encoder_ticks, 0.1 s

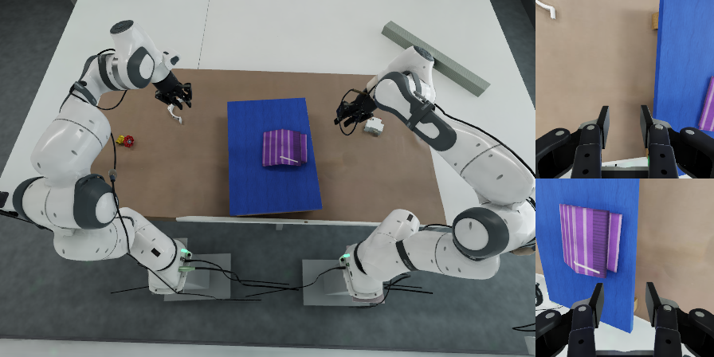R joints 53 -31 -41 -128 7 108 8, 427 -268 289, -5 45 -89, 10 -89 -45, 44. L joints -40 -17 29 -116 -7 104 -12, 485 315 292, 0 -26 -97, 8 -96 26, 34. Camera -197 -1 1182, 40 0 -92, 2 -100 1
2652,1693,1576,596,2125,3277,2139,44,1597,1854,2374,726,1966,3231,1916,34

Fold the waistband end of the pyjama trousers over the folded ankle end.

2652,1691,1576,592,2125,3279,2139,44,1597,1854,2374,726,1966,3231,1916,34
